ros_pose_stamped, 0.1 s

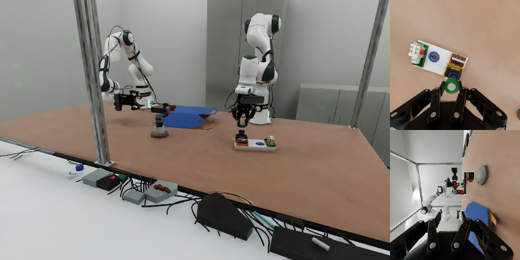R 435 -182 178, -8 100 2, 0 2 -100, 60. L 489 525 122, 0 -4 -100, 64 -77 4, 43. Camera 1665 804 487, -85 -41 -32, -43 90 0
right_pose: {position: {x: 0.4349, y: -0.1823, z: 0.1783}, orientation: {x: -0.701, y: -0.029, z: 0.026, w: 0.712}}
right_gripper: {position: 0.0602}
left_pose: {position: {x: 0.4888, y: 0.5246, z: 0.1217}, orientation: {x: 0.940, y: 0.340, z: -0.006, w: 0.021}}
left_gripper: {position: 0.0433}

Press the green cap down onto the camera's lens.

right_gripper: {position: 0.0599}
left_pose: {position: {x: 0.4972, y: 0.5281, z: 0.1127}, orientation: {x: 0.940, y: 0.340, z: 0.000, w: 0.000}}
left_gripper: {position: 0.0032}
